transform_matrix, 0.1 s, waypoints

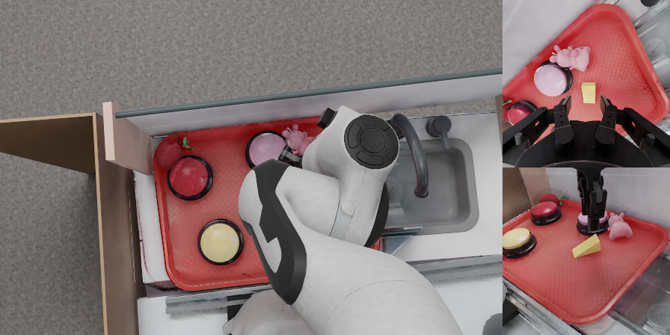R 268 -67 148, -7 16 -99, -53 -84 -10, 50. Camera 208 23 1112, 9 1 -100, -4 -100 -1
matrix: 0.845 -0.530 -0.069 0.268 -0.515 -0.843 0.156 -0.067 -0.141 -0.096 -0.985 0.148; gripper: 0.050

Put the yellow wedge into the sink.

matrix: 0.827 -0.558 -0.066 0.273 -0.555 -0.830 0.060 -0.071 -0.088 -0.013 -0.996 0.118
